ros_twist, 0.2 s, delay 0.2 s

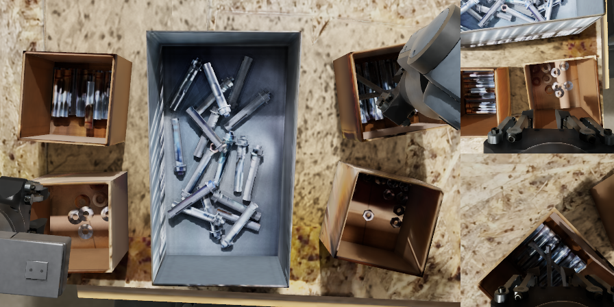R 422 -211 69, 0 0 -100, -82 58 0, 28. L 286 215 169, 0 0 -100, -99 13 0, 29. Camera 394 -1 836, -7 0 -100, -1 -100 0

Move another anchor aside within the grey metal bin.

right_twist: {linear: {x: -0.024, y: -0.008, z: 0.172}, angular: {x: 0.01, y: 0.01, z: -0.01}}
right_gripper: {position: 0.028}
left_twist: {linear: {x: -0.049, y: -0.200, z: 0.023}, angular: {x: -0.08, y: 0.07, z: -1.53}}
left_gripper: {position: 0.030}
